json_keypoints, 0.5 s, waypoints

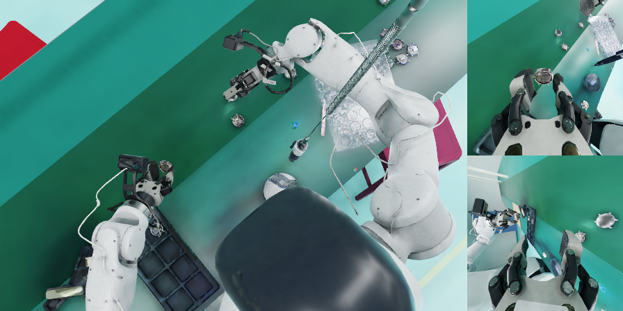R 475 -229 172, 22 82 -53, 16 -56 -81, 64. L 432 43 166, 36 -72 -59, -73 -61 30, 34. Camera 184 14 1335, 13 -11 -98, -66 -75 0
{"right": {"points": [448.2, -327.1, 235.6, 468.0, -205.0, 206.4, 481.5, -252.3, 138.4]}, "left": {"points": [387.8, 129.9, 236.7, 411.6, 26.5, 174.5, 451.5, 59.6, 158.4]}}

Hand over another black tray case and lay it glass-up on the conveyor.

{"right": {"points": [428.2, -326.0, 248.5, 456.6, -205.9, 278.7, 459.3, -214.8, 195.5]}, "left": {"points": [425.4, 29.8, 247.1, 435.8, -89.6, 235.7, 455.5, -86.1, 234.1]}}
